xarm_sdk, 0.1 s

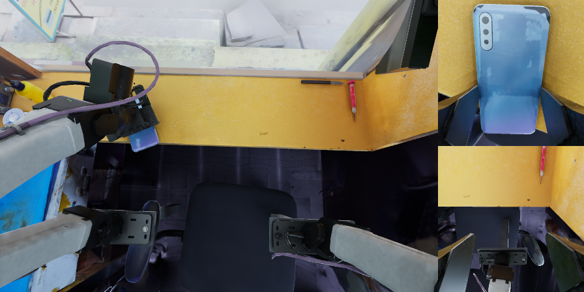R 278 -286 298, 44 4 -90, 2 -100 -3, 87. L 269 215 18, 43 19 -88, 41 -91 0, 75. Camera 92 -24 557, 22 3 -97, 4 -100 -2
right.set_servo_cartesian([277.6, -285.8, 298.1, -178.0, -26.3, 0.2])
right.set_gripper_position(850)
left.set_servo_cartesian([269.1, 215.4, 17.5, 179.9, -27.9, 24.0])
left.set_gripper_position(735)

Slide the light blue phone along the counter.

left.set_servo_cartesian([263.4, 185.9, 26.3, 180.0, -30.7, 38.0])
left.set_gripper_position(631)
